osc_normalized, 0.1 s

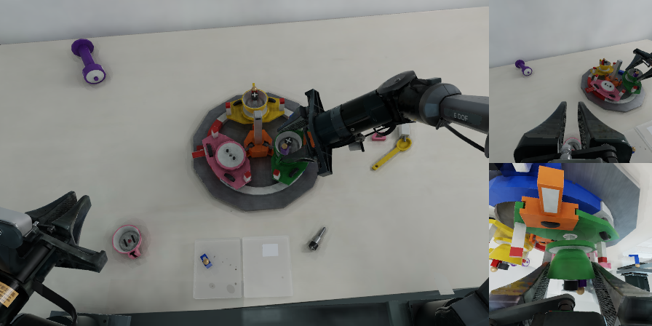R 327 -73 92, 4 75 -66, -100 -3 -9, 55. L 174 246 237, 87 -27 -41, -31 -95 -3, 17. Camera 2 0 695, 43 2 -90, -4 -100 -4

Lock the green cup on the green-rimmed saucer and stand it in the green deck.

[0.002, -0.001, -0.018, 0.000, 0.000, 0.000, 0.73, 0.000, 0.000, 0.000, 0.000, 0.000, 0.000, 0.65]
